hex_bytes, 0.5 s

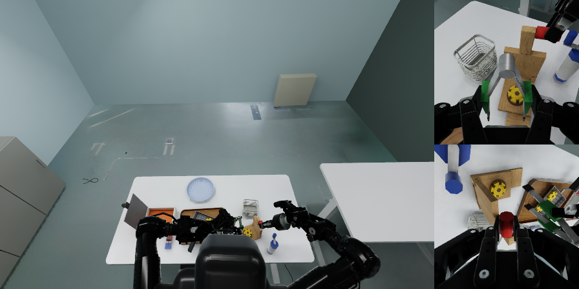R 228 1038 393, -48 85 20, -87 -42 -27, 22. L 99 1046 407, 65 66 38, 49 1 -87, 60. Camera 1239, -1 72 69, 100 2 0

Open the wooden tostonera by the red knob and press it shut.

7DD71479E800800800FFF7EC8B784A7C080881A583
